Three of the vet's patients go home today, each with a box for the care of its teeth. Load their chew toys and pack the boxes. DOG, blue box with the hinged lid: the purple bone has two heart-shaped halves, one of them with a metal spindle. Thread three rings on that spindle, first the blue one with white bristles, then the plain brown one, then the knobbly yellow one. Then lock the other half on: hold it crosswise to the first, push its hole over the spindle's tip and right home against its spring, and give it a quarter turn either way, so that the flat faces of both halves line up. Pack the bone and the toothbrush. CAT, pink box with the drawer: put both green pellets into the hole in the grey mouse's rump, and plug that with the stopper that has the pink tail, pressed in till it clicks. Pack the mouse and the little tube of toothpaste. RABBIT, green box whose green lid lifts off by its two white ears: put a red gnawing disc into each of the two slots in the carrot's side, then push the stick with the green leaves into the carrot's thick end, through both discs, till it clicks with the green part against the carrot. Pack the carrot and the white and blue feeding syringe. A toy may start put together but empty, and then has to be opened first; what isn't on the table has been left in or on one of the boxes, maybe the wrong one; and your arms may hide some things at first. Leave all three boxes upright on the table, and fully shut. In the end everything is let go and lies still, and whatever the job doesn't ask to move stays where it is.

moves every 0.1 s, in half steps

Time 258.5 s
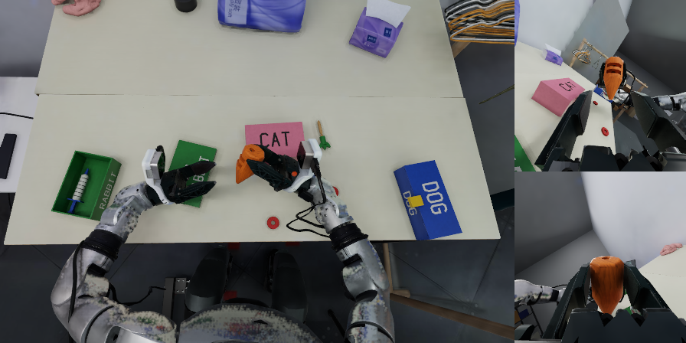C574 R501621296417453528498554584040e557632241 L487634288592469524503445417055e433627236

R496496494 L529488494517504486500
R496496494 L526484496512504492500
R497498497 L524486496510504493500
L518488495507502494500
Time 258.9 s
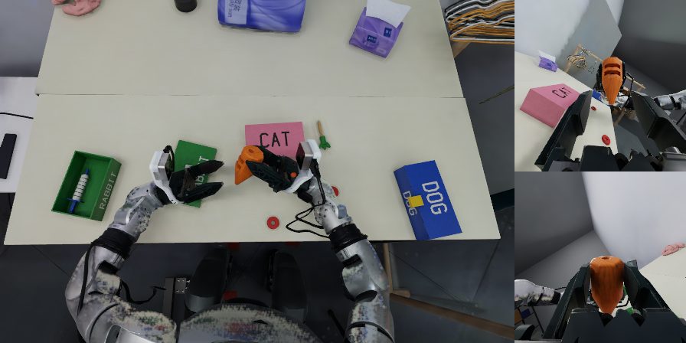C574 R500620295417452527497554584040e556632241 L490633288591463522500449414055e435630237

L517488497504502495500
L519486498
L523484497503504497500
L521484497505504498500
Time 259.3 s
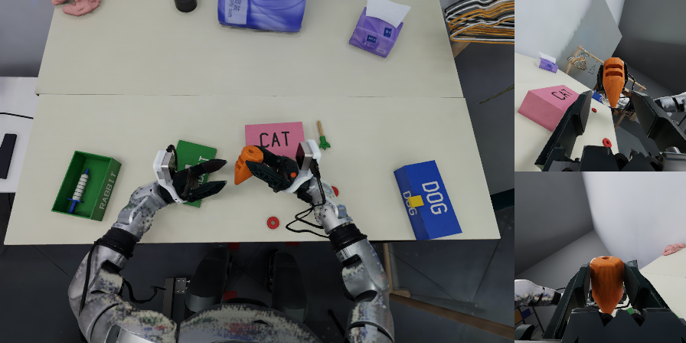C574 R500620295417452527497554584040e556632241 L492632289590463522501449414055e436631237

L516486494503504497500
L512488492503504497500
L510486493503504497500
L510488493503504497500
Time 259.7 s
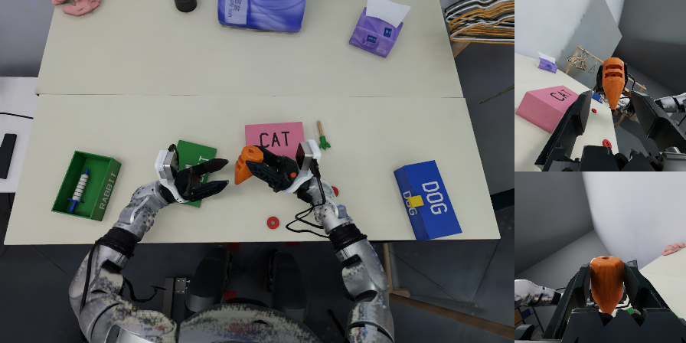C574 R500621295417452527497554584040e556632241 L493632289590463522500450414055e436631237

L510488493503504497500
L507492494
L503494497
L503496499
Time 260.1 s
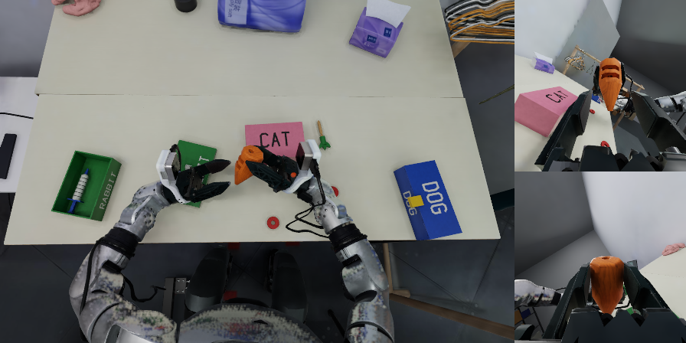C574 R500621295417452527497554584040e556632241 L494631288590462520499450413055e436631237

hold
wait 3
L507498503499502502500
L515496505
L526494505
